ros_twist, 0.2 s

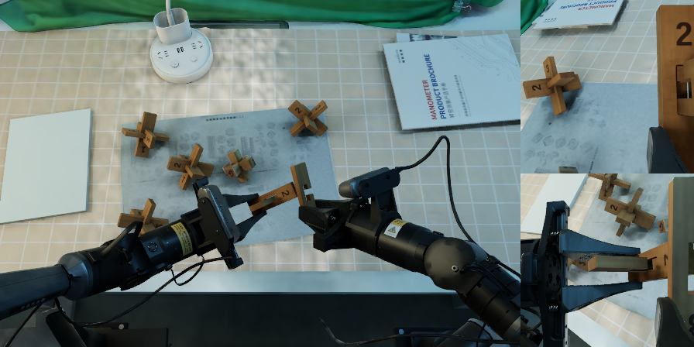R 195 -76 197, 45 70 -55, 50 -71 -50, 24. L 216 14 143, 51 -77 -38, -86 -42 -30, 24. Camera -21 -4 855, 38 1 -92, 2 -100 0

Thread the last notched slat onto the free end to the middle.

right_twist: {linear: {x: -0.003, y: 0.003, z: 0.001}, angular: {x: 0.00, y: 0.00, z: 0.01}}
right_gripper: {position: 0.000}
left_twist: {linear: {x: 0.000, y: 0.000, z: 0.000}, angular: {x: 0.00, y: 0.00, z: 0.00}}
left_gripper: {position: 0.000}
